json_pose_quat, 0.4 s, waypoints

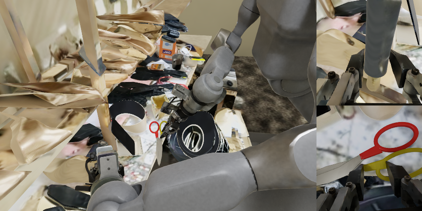R 384 97 15, 50 -5 -86, -10 -100 0, 35. L 547 338 116, 39 -72 -57, -91 -40 -11, 34. Camera 336 723 680, 8 -77 -63, -99 -11 1
{"right": {"position": [0.384, 0.097, 0.015], "rotation": [0.012, 0.964, -0.048, 0.260], "gripper": 0.035}, "left": {"position": [0.547, 0.338, 0.116], "rotation": [0.210, 0.727, -0.506, 0.414], "gripper": 0.034}}

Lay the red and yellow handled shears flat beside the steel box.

{"right": {"position": [0.378, 0.104, 0.050], "rotation": [0.002, 0.965, -0.022, 0.261], "gripper": 0.000}, "left": {"gripper": 0.000}}
